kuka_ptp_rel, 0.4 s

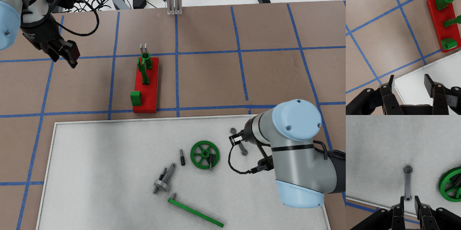R joints 94 -88 138 -155 -87 -196, 420 -197 74, 24 8 -97, -34 94 -1, 22. L joints -84 -104 -90 -75 91 30, 599 304 237, 0 0 -100, -42 -91 0, 57. Camera 176 -4 792, 41 2 -91, -2 -100 -4

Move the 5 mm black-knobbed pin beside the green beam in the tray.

R: PTP_REL {A1 0.01, A2 0.05, A3 0.02, A4 -0.08, A5 0.00, A6 0.01}
R: GRIP(22.4)
L: GRIP(56.8)
